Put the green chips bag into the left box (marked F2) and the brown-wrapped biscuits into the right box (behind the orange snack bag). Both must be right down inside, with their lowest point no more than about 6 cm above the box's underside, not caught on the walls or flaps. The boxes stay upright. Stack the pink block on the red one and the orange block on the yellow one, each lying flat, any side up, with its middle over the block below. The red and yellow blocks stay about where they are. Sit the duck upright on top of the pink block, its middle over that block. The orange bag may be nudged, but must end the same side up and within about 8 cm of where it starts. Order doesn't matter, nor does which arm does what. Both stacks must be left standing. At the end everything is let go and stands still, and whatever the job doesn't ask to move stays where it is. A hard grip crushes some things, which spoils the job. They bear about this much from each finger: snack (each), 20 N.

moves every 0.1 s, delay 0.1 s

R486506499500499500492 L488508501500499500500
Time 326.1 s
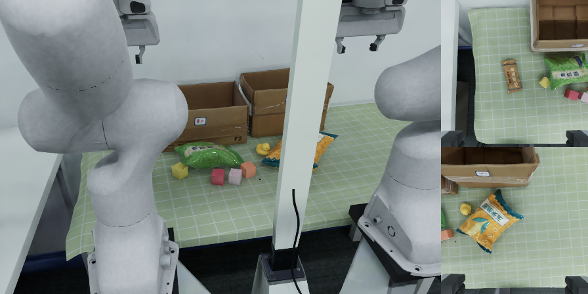C534 R589579485501600502599499516078e607494370 L438578459499600501599501517079e459493346

R473513498500499500492 L475517503500498500500
R466517497 L469522504500497500500
R469516498500499500500 L472521505
R470514499 L473518505500498500500
R469514499 L471519504500497500500
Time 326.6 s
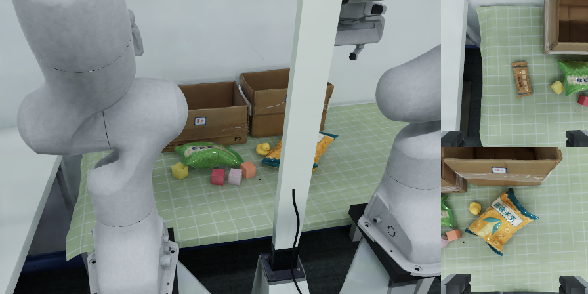C534 R575586483501600502598499518069e606492374 L426587460499600501598501521078e458491353

R469515498500499500500 L470520504500497500500
R469514498 L472519505
R468514498500499500500 L472519504500498500500
R468515499500498500500 L471519504499497500500
R468515499 L471520504499497500500
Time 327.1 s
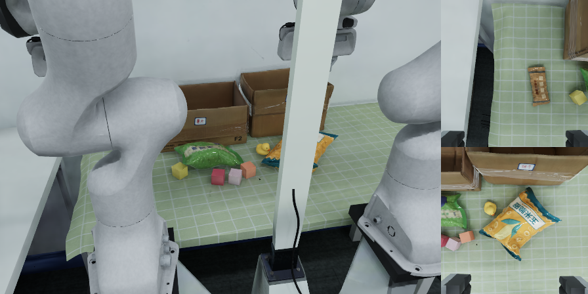C534 R559593481501600502598498520069e603489383 L411597462499600501596501526078e453488367

R469514499 L471519505
R469514498500499501500 L472519505500498500500
R468515498 L473518504500497500500
R468515498499499500500 L474517504500497499500
R468514499 L477516504
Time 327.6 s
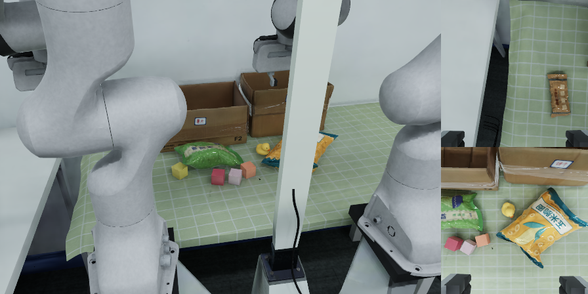C534 R541602480501600501597499523069e597487396 L395607463499600500595501532078e446487382

R468514500500499500500 L479514504500498500500
R469515499 L481513504500497500500
R469515498500498500500 L483512503500497500500
R468514498 L485511503500497500500
R469514499 L486510502500497500500
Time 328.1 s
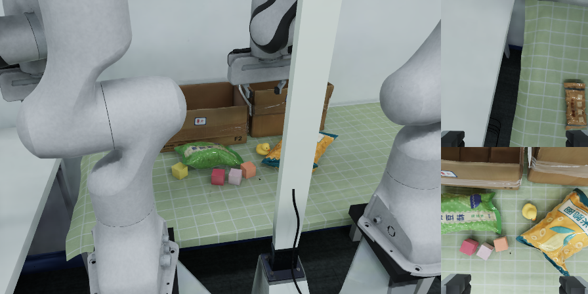C534 R526609479500600501597499525069e590488408 L386613465499600500593501536078e441489391

R469515499500499500500 L488509502
R468515499 L488508502500498499500
R468515498500499500500 L490508502500497499500
R468515498 L490507502500497500500
R469515499500499500500 L491506502500497500500
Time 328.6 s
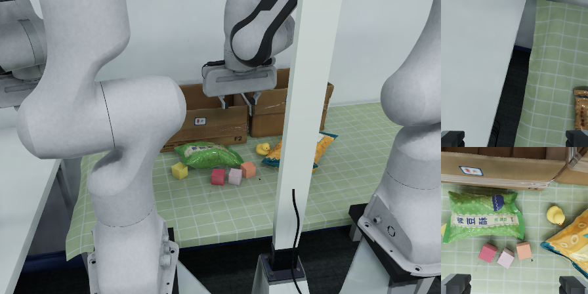C534 R510616477500600501596499527069e582492422 L380617465500600500591500540078e438491397

R469514499500498500500 L492506502
R468515499 L495504501
R468515499 L497502501500499500500
R469515499500499500500 L499501500
R469515499
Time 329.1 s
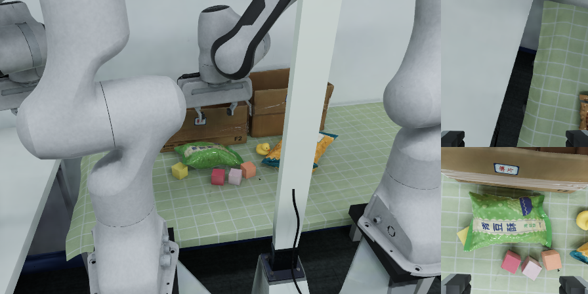C534 R492625475500600500596500530069e572499434 L377619466500600500590500543078e437492400

R468515499501499499500
R468515499501498499500
R469515499
R469515500500499500500
R469515499
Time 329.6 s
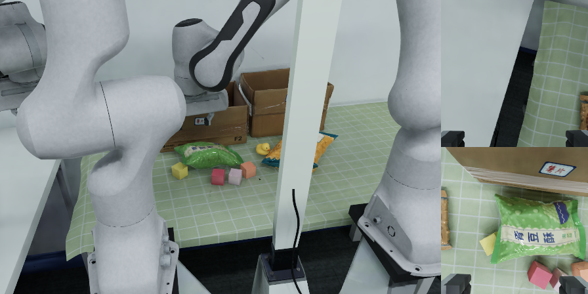C534 R477632474500600501595500532069e562507440 L377619466500600500590500543078e437492400

R468515499500499500500
R469515500
R469515499500499499500
R468516499
R467515499500498500500
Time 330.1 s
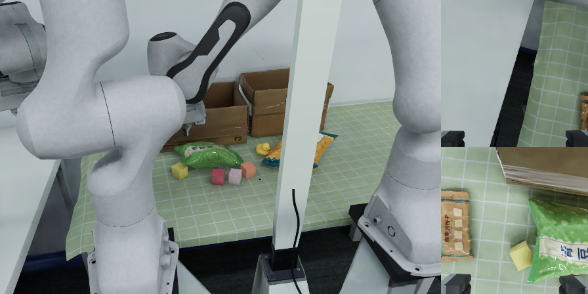C534 R461640472500600500594500534069e552519444 L377619466500600500590500543078e437492400

R470514500
R471515499
R470514499501499499500
R479510499
R484507501500499499500
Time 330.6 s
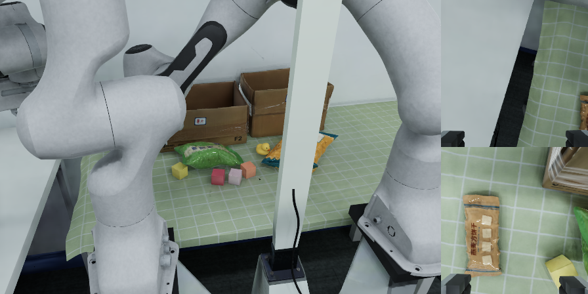C534 R445648471500600500593500536069e541532445 L377619466500600500590500543078e437492400

R486506502
R483508500500498500500
R483509497
R487507500
R489505501500499500500
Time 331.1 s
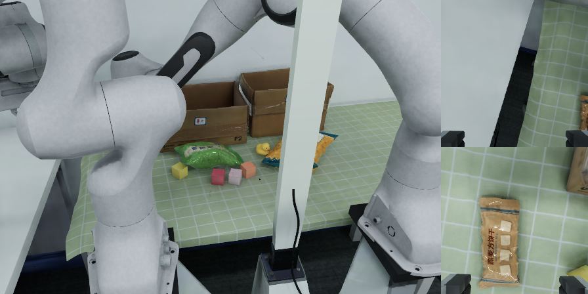C534 R438650470500600500592500538069e537539444 L377619466500600500590500543078e437492400

R493504501
R494503500
R494503500
R493504499500499500500
R493504499
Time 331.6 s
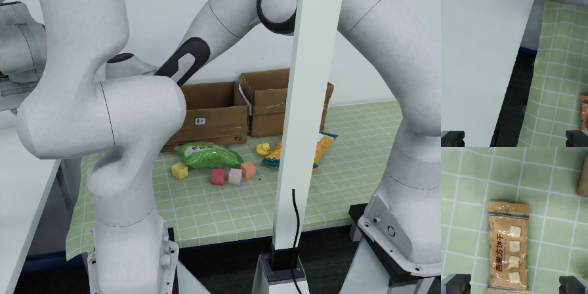C534 R434652470500600500592500540069e535543443 L377619466500600500590500543078e437492400

R493503501500499499500
R494502501
R496502500
hold
hold
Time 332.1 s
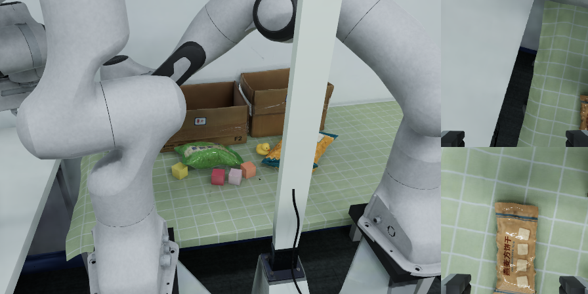C534 R432653470501600500591499540069e533547443 L377619466500600500590500543078e437492400

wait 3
R500510501
R499519503
R499523503
R498519503
R499514502
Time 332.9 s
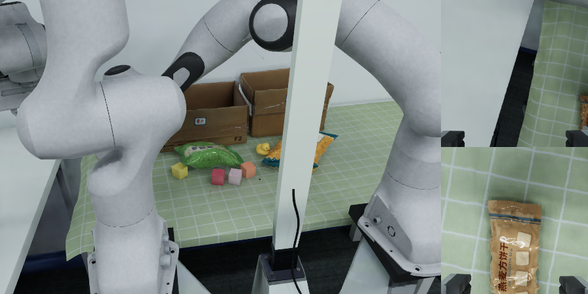C534 R433661471501600500591499540069e532551443 L377619466500600500590500543078e437492400

R499514502
R499514501
R499511501
R499506500
R499505501
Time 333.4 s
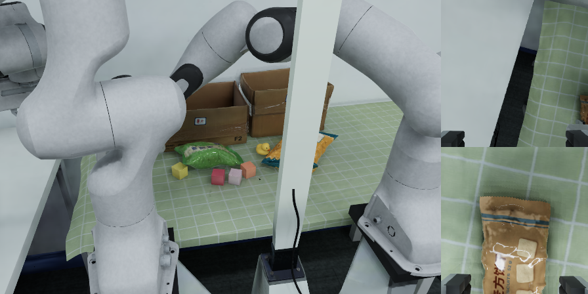C534 R432667471501600500591499540069e531557443 L377619466500600500590500543078e437492400

R499506501
R500507501
R500507500
R500506500
R499505500
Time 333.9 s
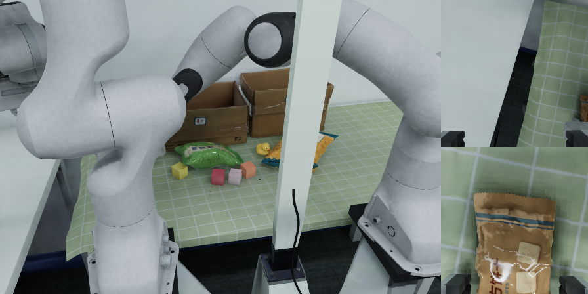C534 R432671471501600500591499540069e531559443 L377619466500600500590500543078e437492400

R499503501500500501495
R499500501500500501495
R500499501500500500495
R501500500500500500495
R501500500500500500495
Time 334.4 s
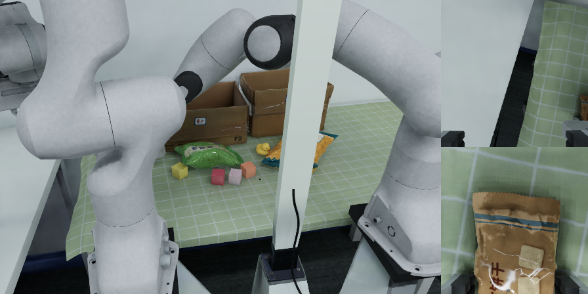C534 R432672471500600500591500540057e530560443 L377619466500600500590500543078e437492400

R500500500500500500495
R500500500500500500495
R500500500500500500495
hold
hold
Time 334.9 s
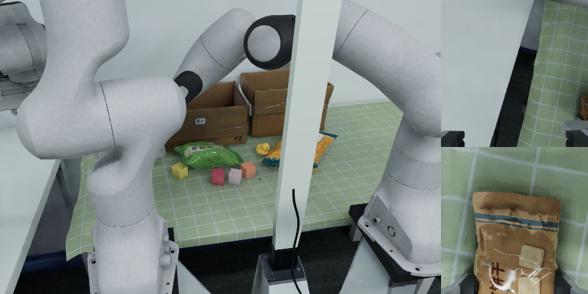C534 R432672471500600500591500540051e531559443 L377619466500600500590500543078e437492400

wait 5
R502486500500500500495
R503473500500500500495
R510463500500500500495
R516466500499500499509
R516477500
R515476501499501500500
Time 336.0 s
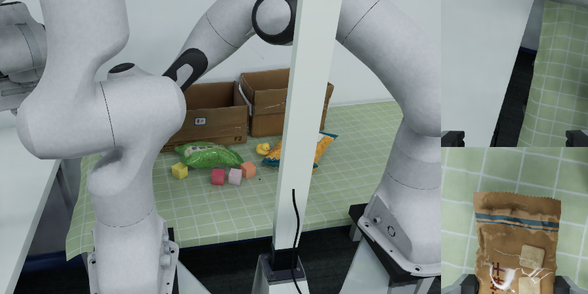C534 R437656472501600500591499540051e535545444 L377619466500600500590500543078e437492400

R517474500
R520469500
R515479500499501500500
R514481500 L508502502501500498500
R516477500 L517504503502500497500
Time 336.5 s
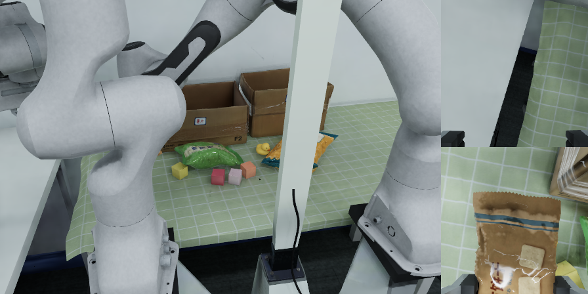C534 R445645472501600499592499539051e542530444 L378619466501600500590499543078e437492400

R520467501499501501500 L522506503502500496500
R515476500 L514503501
R514482500 L513502501502500498500
R515479500499500499500 L518503502503500497500
R520467501499501500500 L524505503503500496500
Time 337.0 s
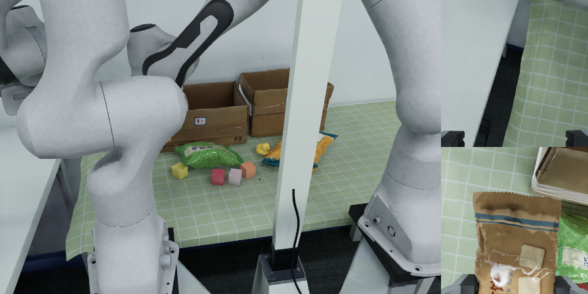C534 R452633473501600498592500538051e549521443 L386622467506600502590494543078e438492400

R515475500 L515503502502500497500
R516483501 L514502502502500497500
R520483504498501500500 L520504502502500496500
R523475507 L524505503502500496500
R526478509 L527506504503500495500
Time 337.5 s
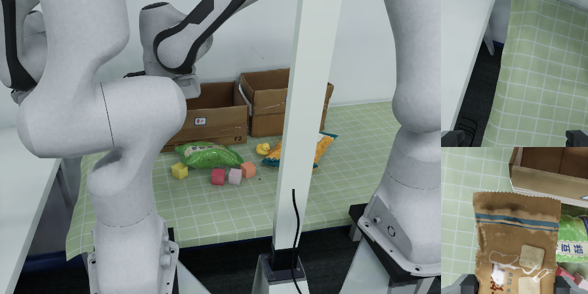C534 R462620475501600497593500537051e557511440 L396624469513599505589486543078e440492401

R526486509498501499500 L531507504504500494500
R528488512 L535508504504500494500
R528489515499501500500 L533508505504500495500
R529494515499502500500 L532508505504500494500
R529498516 L532509504503500494500
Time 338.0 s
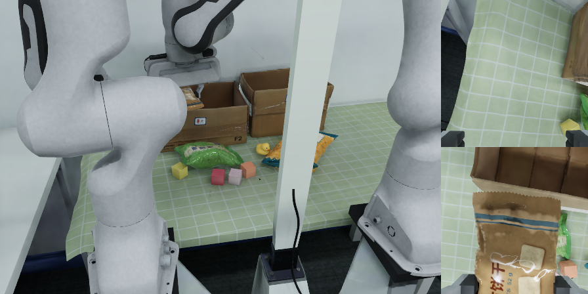C534 R476613481503600495594499535051e567503437 L413628471524596511587473542078e442492402

R528498519498501501500 L533510504503500494500
R528498518 L533509505504500494500
R528499517499501500500 L532509505504500494500
R528500517499502500500 L531509504503500495500
R528499517 L532509504503500495500
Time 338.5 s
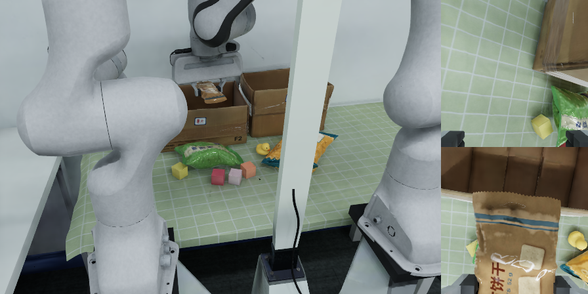C534 R493613492503600493595499532051e574499437 L432633474537592517583460540078e445493407

R528499518 L532509505504500494500
R528499519499501501500 L531509505504500494500
R528499518498502500500 L529509505503500494500
R528499518 L528508504503500494500
R527498518 L525506504503500494500
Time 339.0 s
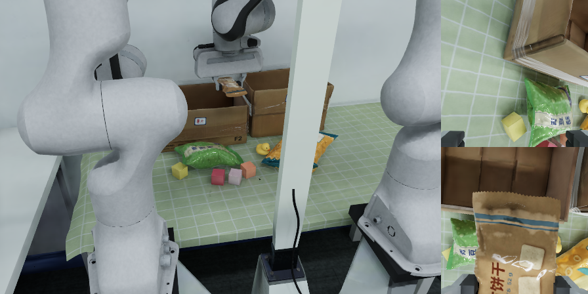C534 R507613501503600491595500531051e578498437 L448637476546586521578449537078e446495412

R527498518499501501500 L523506503504499494500
R527499519499502501500 L521505503504500494500
R526499521498502500500 L519506503503500494500
R525499522 L516505503503500494500
R523499523 L515504503503500494500
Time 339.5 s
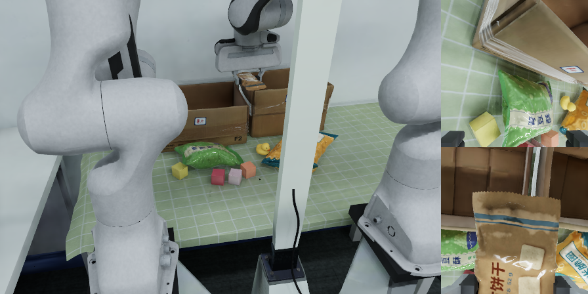C534 R521612511503599489596500528051e582498438 L459640478556579526571438534078e447497417

R523501525499501500500 L513504501503500494500
R522501525498502500500 L512503502503500494500
R520499526 L510503501503500494500
R520499527499501500500 L510503501503500494500
R519500528 L509502501504500493500
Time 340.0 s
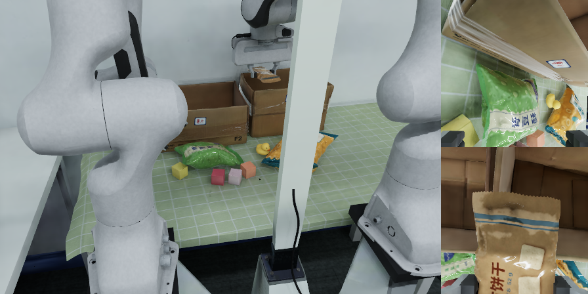C534 R534613524503599487596500526051e585500444 L466642479565570530563429530078e446500420

R518501527499501500500 L508502501503500494500
R519501527498502500500 L504502500501500497500
R519500527
R512499519
R508500514499501500500
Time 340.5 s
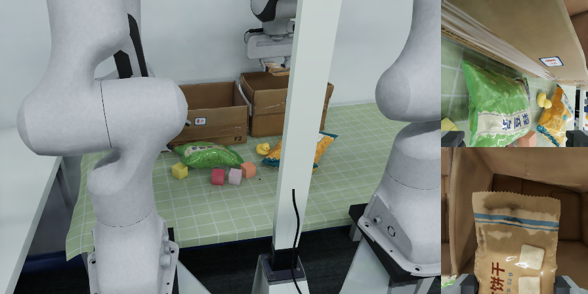C534 R544613538503599486597500524051e587504450 L469643480569564533558424528078e444501422

R507500512
R510500516498502499500
R511500515
R507499513
R506499511499501500500
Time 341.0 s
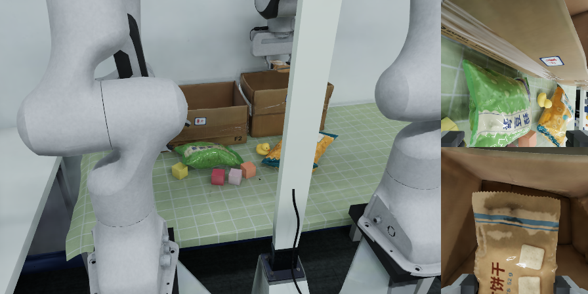C534 R549613544504599483598500522051e587507455 L469643480569565533558424528078e444501422

R504500507
R503500506
R503499506
R504499506499501500500
R504500507
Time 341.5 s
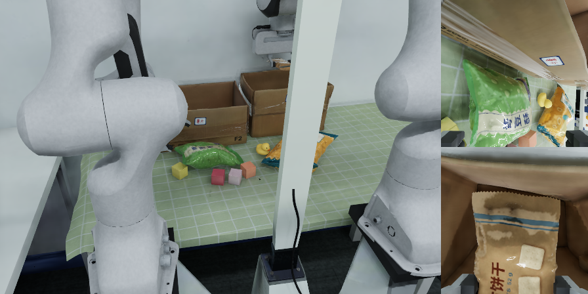C534 R551613548504598482598500521051e588509457 L469643480569565532558424528078e444501422

R503500507
R502500506500501500500
R502499503
hold
hold
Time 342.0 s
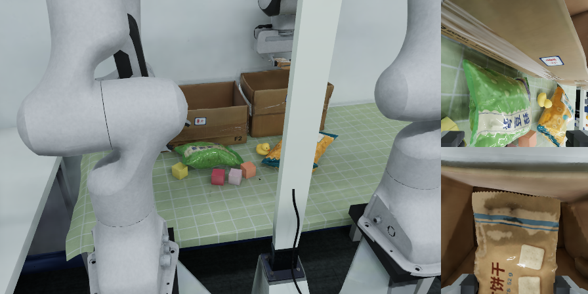C534 R552613550504598482598499520051e588510458 L469643480569565533558424528078e444501422

hold
R499514501
R500528501
R500539501 L500501500
R500536501 L500503500
R499532501 L501513502
R499533501 L502523505
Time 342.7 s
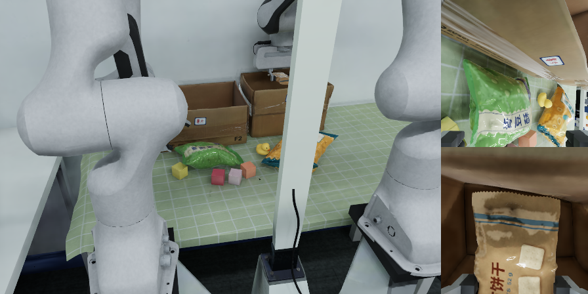C534 R552630550504598481598500520051e587517464 L469644479569565532558424528078e444503424

R500535501 L503526507
R500534502 L503522507501499500500
R500533502 L504516505
R500534502 L506516504
R500532502 L508513505
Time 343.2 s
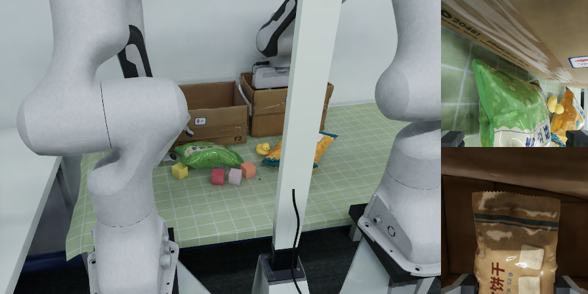C534 R552647549504598481598500520051e585525470 L471653482569564533558423528078e442509432

R500526502 L508510505
R499517502 L506506503
R500514502 L504506502
R500513501 L503506502
R500513501 L503505502
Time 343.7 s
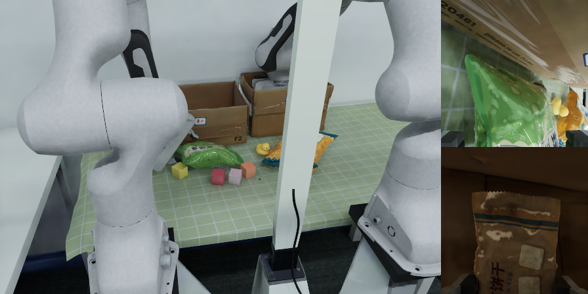C534 R552658550504598481598500520051e584532474 L474657483569564533558423528078e442512436

R500510501 L503504502
R500507502 L502504501
R500505502 L502504501
R500505501 L502504501
R500506501 L503504501
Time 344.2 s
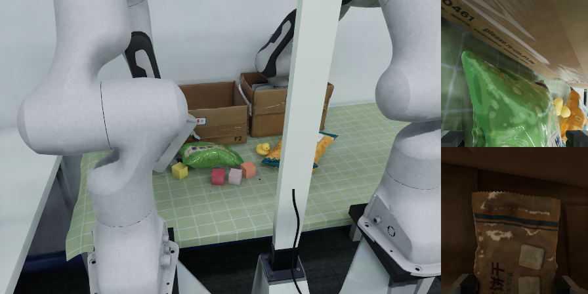C534 R552663550504598481598500519051e583535475 L475658484569564533558423528078e443514437

R500508501 L504505500
R500507501 L504505500
R500503501500500500517 L502503501500500500495
R500500501500500500517 L500502501500500500495
R500500501500500500509 L500502501500500500495
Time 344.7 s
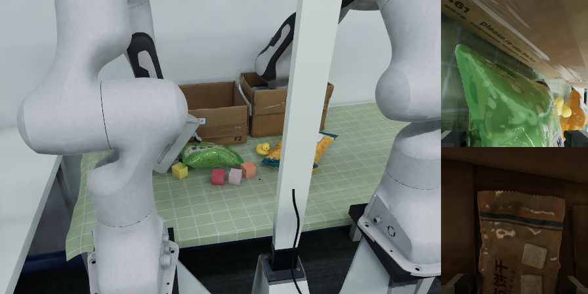C534 R552665550504598481598500519064e583537476 L477659483569564533558423528073e443514438

L500502501500500500495
L500502501500500500495
L500502500500500500495
L499501500500500500495
L499500500500500500495
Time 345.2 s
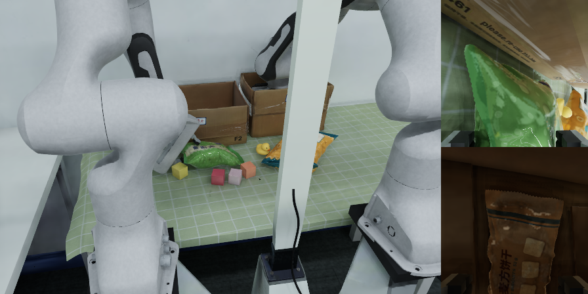C534 R553665550504598481598500519067e583537476 L477660483569564533558423528058e443515438

hold
hold
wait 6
R500480500 L501487498500500500495
R500460500 L501473497500500500495
R500442498 L501462494500500501495
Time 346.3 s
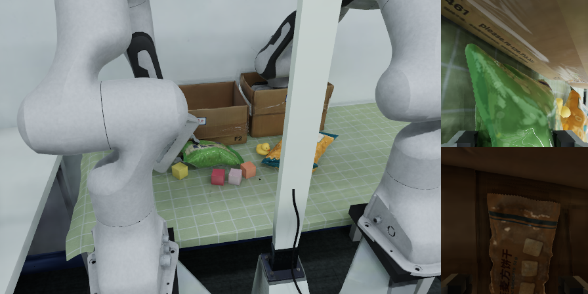C534 R552658551504598482598500519067e584533474 L477655483569564534558423528052e444511433

R500442496 L501462492499501501495
R501446497 L502458488499501502495
R502446498 L502450487499501502495
R501444497499500500495 L502444485499501502509
R500444497499499500495 L502444486499501502500
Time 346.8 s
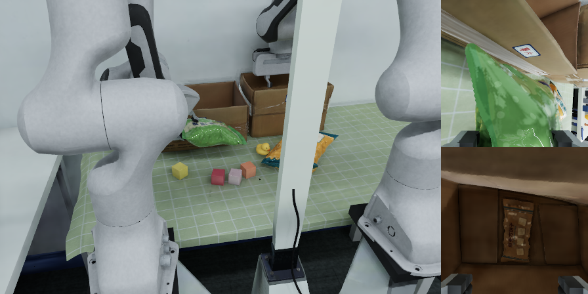C534 R552630551504598482598500519065e586517464 L477633479568566532560425528052e450496414

R498455491500495501495 L501452500499501502500
R496464487500491501500 L501458512499501502500
R492484476500490501500 L501475526498501502500
R489496470501490501500 L500487530498501502500
R487502466502489501500 L500498533499501502500
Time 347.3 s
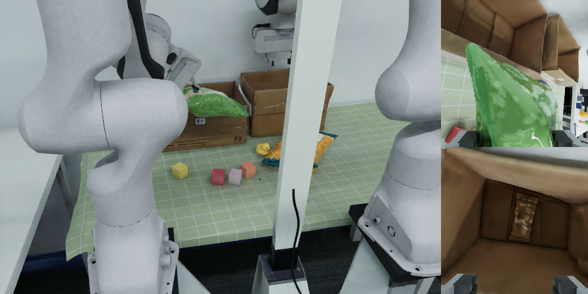C534 R549612544504598482595502532059e587507454 L478612484567568530563427528052e455489394

R488501467502489501500 L499501535499501502500
R488498468501490501500 L499502535499501503500
R489499469501490501500 L499501535499501503500
R488500468501490501500 L500501534
R487500468501490500500 L500502534499501502500
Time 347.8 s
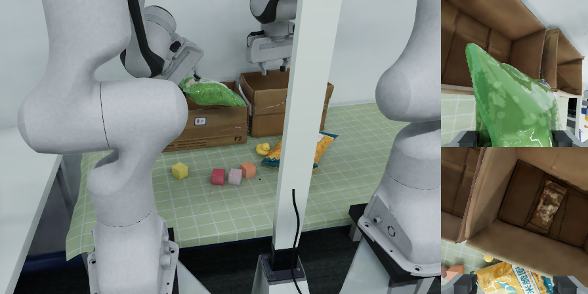C534 R541612526505599485585503553059e587499444 L478611503565571527566430528052e452493407

R487500468501490501500 L499502532
R488500469501490501500 L499501530499501502500
R489499469501490501500 L499501525500501502500
R488499468501490501500 L500501524499501503500
R487500468501490501500 L500501522
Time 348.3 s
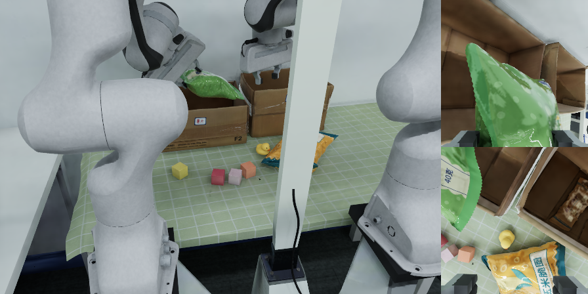C534 R534612511506599487574504567059e586495436 L478612516563574525569432527052e451497416

R488501468501490501500 L499501521499501502500
R488502469501490501500 L497502518
R488504469501490501500 L498502516499501502500
R489509470501490501500 L499501514499501502500
R489512471501490501500 L499501514499501502500
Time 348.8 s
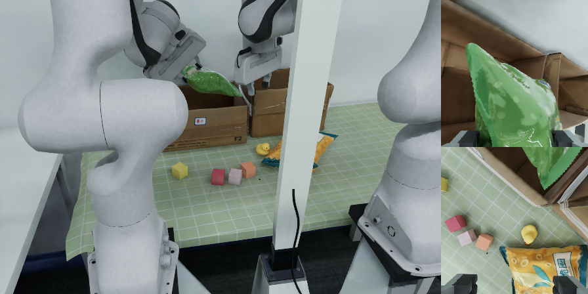C534 R525614494506599490558504581059e585492428 L477612526560577523572436527052e450501423

R490515473501490501500 L498501513500501502500
R490517474502490501500 L498502511499501502500
R491522477502490501500 L499501509
R491525478501490501500 L499501509499501501500
R492527481501490501500 L498501505
